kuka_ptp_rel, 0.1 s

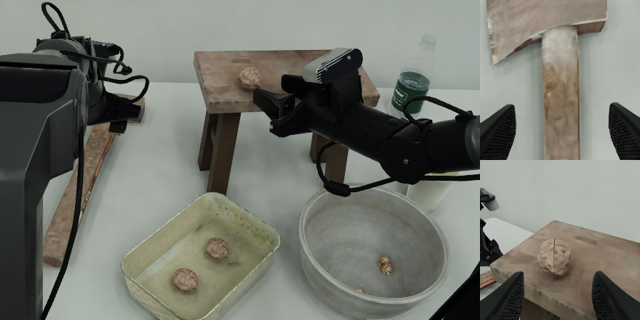R joints 37 111 -62 0 -30 0, 436 21 218, 78 58 -22, 60 -80 1, 49. L joints -3 123 -88 -10 28 17, 527 267 78, 50 -11 -86, -21 -98 0, 68. Camera -234 214 718, 72 -17 -68, -12 -98 13

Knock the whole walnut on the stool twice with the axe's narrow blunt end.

R: PTP_REL {A1 0.05, A2 0.52, A3 -0.80, A4 0.11, A5 0.28, A6 -0.08}
R: GRIP(48.2)
L: PTP_REL {A1 0.02, A2 0.93, A3 0.52, A4 -0.69, A5 -1.44, A6 0.79}
L: GRIP(67.8)
